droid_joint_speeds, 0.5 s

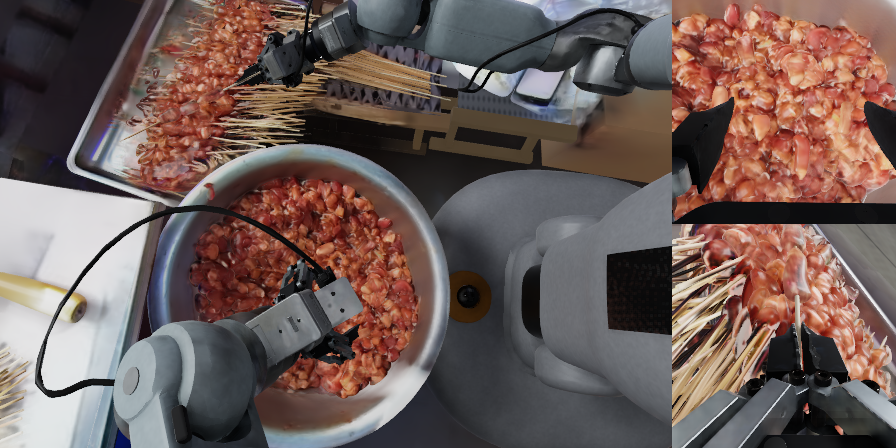R joints -66 62 40 100 -16 -13 -37, 563 -332 358, 85 24 -47, 49 -70 52, 3. L joints 121 64 -77 -97 -49 -14 63, 340 31 464, -39 -27 -88, -57 82 0, 81. Camera 350 40 1076, 2 -18 -98, -99 -10 0

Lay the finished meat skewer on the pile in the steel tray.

[0.00, 0.02, -0.02, -0.07, 0.00, 0.06, 0.02, 1.00, 0.00, 0.00, 0.00, 0.00, 0.00, 0.00, 0.00, 0.13]
